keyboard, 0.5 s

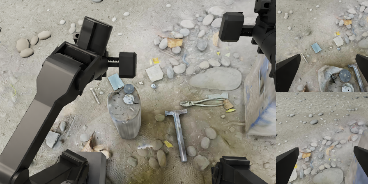R 279 497 390, 5 51 86, 100 -1 -6, 86. L -93 591 323, 12 81 57, 99 -8 -10, 85. Camera 881, -1 93 36, 100 1 0

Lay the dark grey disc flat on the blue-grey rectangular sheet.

L> d33 f15 s80 k7 e3 j5
